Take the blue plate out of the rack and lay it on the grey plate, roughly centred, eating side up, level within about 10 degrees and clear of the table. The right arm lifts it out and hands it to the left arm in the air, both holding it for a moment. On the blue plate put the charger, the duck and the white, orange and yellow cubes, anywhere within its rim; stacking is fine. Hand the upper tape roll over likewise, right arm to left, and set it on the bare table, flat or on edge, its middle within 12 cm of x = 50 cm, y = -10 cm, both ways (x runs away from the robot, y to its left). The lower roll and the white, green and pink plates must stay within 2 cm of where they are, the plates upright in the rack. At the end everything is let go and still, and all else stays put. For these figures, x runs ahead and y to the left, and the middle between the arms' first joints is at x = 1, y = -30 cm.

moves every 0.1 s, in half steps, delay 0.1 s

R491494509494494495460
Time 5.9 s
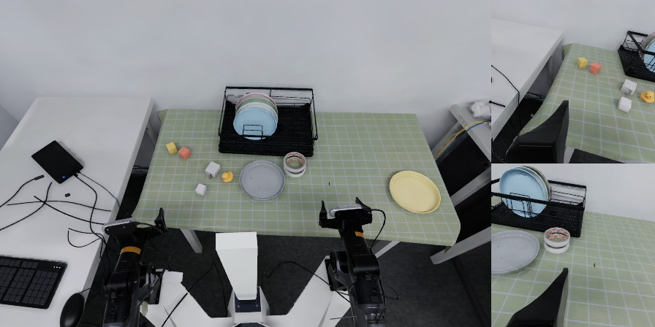C556 R568699345500535594599490504100 L417698337497534594599486508100

R484488521491486489460
R469476537486476481460
R457464550486470477462
R452460562486466471475
R448462568487466469490
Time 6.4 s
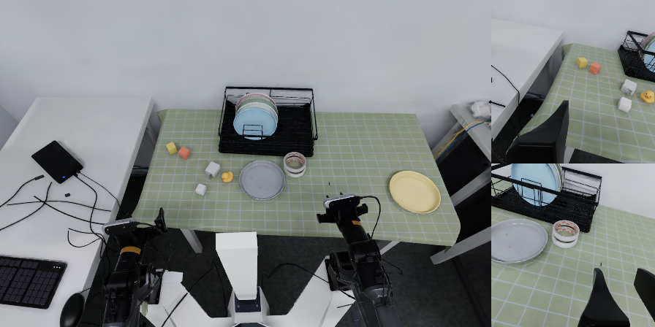C556 R564698349492546589597483517034 L417698337497534594599486508100

R446466570487468467500
R446470572489470467500
R446474572493474469500
R446478570493478469500
R448482570494480471500
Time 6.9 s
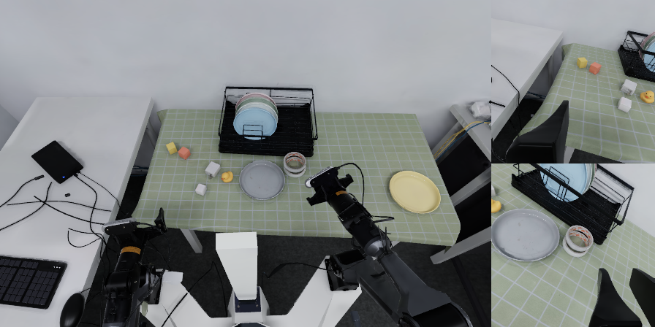C556 R554692363485557581585466540028 L417698337497534594599486508100

R450486570494482471500
R448488568497482470500
R448488568499484470500
R448490568501486468500
R448488570503486468500
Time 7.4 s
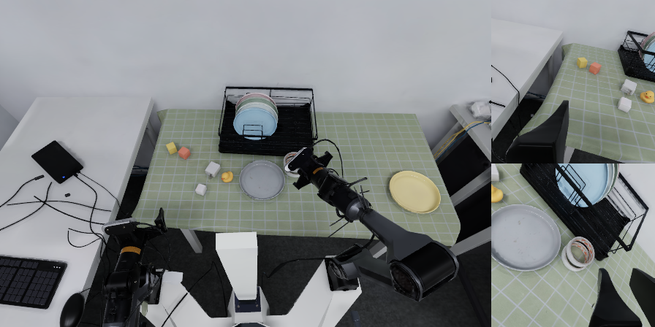C556 R543690377487564576570452553028 L417698337497534594599486508100

R448490570503486468500
R448492570505488468500
R448492570507488468500
R448492570509488467500
R448492570509488467500
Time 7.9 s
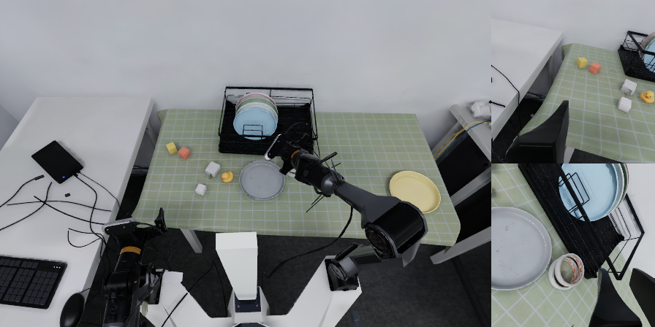C556 R531688393493564576552437557028 L417698337497534594599486508100

R448492568511488467500
R448492568511488467500
R448492568511490467500
R450494570513490467500
R450494570513490465500
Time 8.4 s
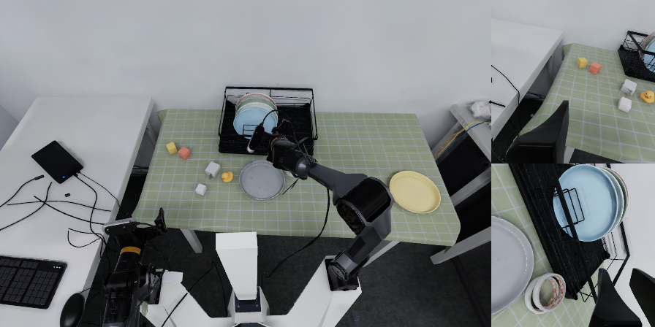C556 R520687405498561579536426557028 L417698337497534594599486508100

R450494572515490467500
R450494572515492467500
R452496572515492469500
R454498572515492469500
R460500573515492471500
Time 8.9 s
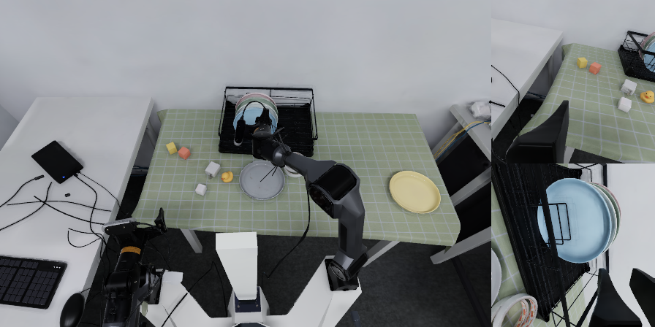C556 R510688420504554584516416553028 L417698337497534594599486508100

R466502567512494473500
R476500550510496481500
R486502543507498485500
R493502540507498489500
R495502538507498491500
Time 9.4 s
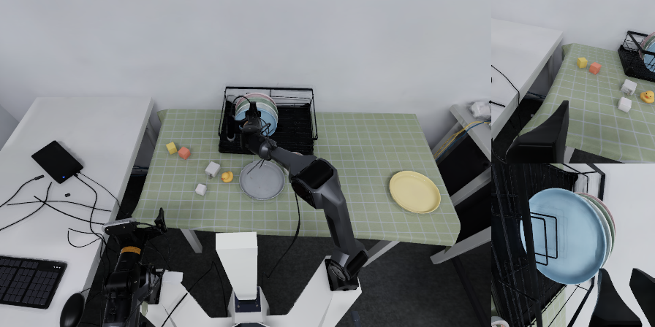C556 R503690431506549587502413548028 L417698337497534594599486508100

R501502534505500492500
R502500528505500494500
R502500522
R502502520
R502502522
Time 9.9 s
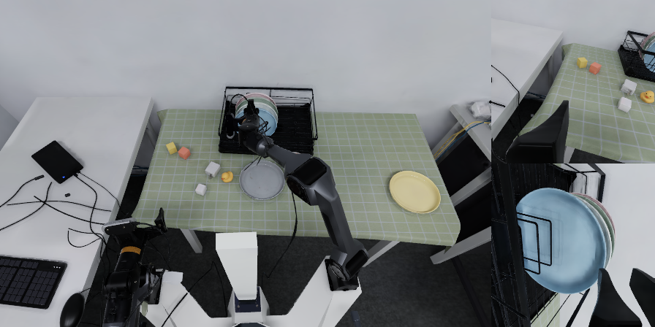C556 R503691436507547588499412547028 L417698337497534594599486508100

R504502522
R504502520
R503500514
R501498510
R499496506
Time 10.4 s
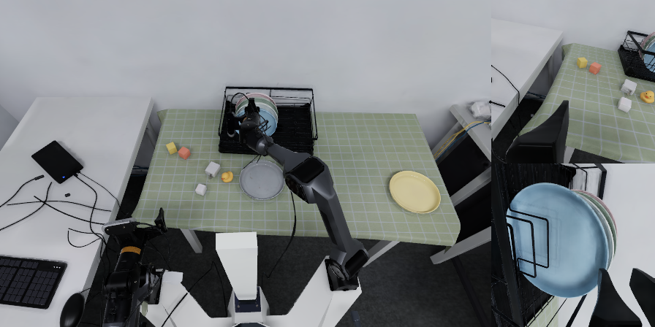C556 R503692439509546588498412547028 L417698337497534594599486508100

R499496506
R499498506
R500498504
hold
hold
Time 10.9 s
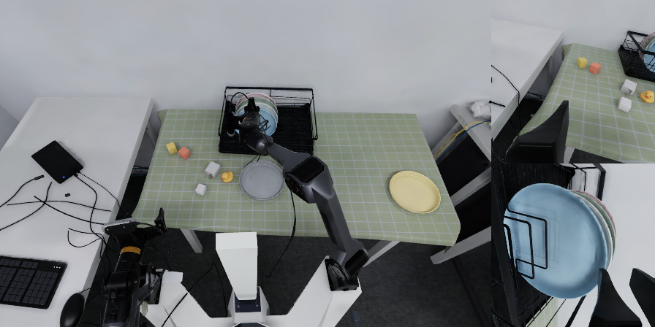C556 R503692440508546588498411546028 L417698337497534594599486508100

hold
R499506510
R500514520
R502518526
R502518524
R502516520
R500512518502500500500
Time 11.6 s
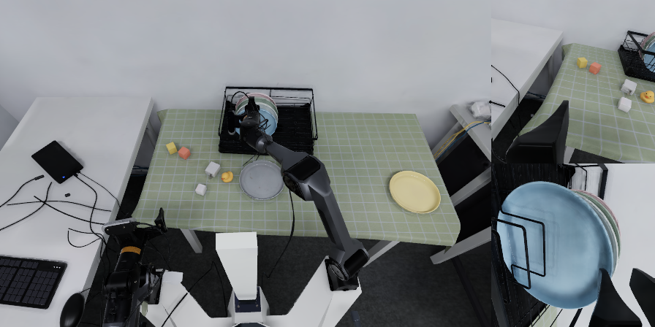C556 R504695445509546589498411546028 L417698337497534594599486508100

R499508510
R499506510
R499504512
R501504514
R501504512
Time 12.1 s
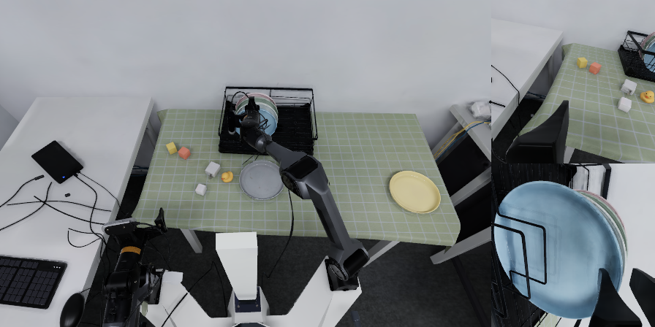C556 R504697447508545589499411546028 L417698337497534594599486508100

R499502508
hold
hold
hold
hold
